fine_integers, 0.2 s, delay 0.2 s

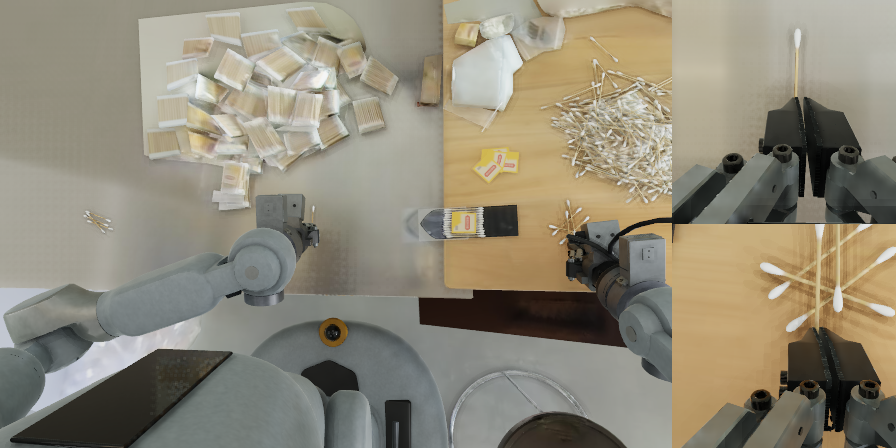R 310 -483 11, 49 5 -87, 11 -99 0, 4. L 350 14 -2, 40 0 -92, 0 -100 0, 6. Camera 156 -196 850, 22 17 -96, 4 -99 -17
31023,-48292,1061,-30079,-1605,-7887,371,34983,1421,-243,30760,0,6350,558

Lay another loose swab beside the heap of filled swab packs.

30997,-48318,3511,-30078,-1606,-7887,80,34997,1441,-254,30757,-2,6370,668
